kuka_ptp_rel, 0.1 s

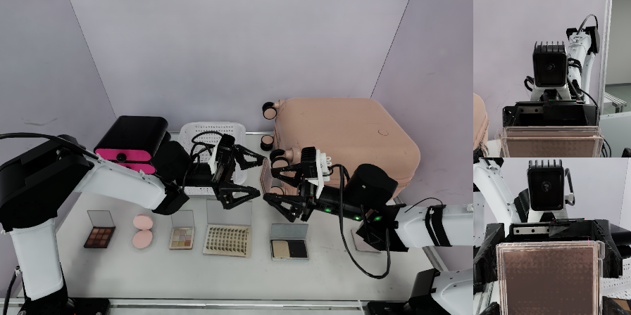R joints 49 73 25 55 -27 3, 189 -72 286, 24 96 10, 97 -24 -1, 68. L joints -51 110 56 76 51 -17, 194 -43 310, -24 -94 24, -97 24 0, 91. Camera -166 0 682, 75 1 -67, 1 -100 0

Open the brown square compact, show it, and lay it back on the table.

R: GRIP(57.0)
L: GRIP(91.3)
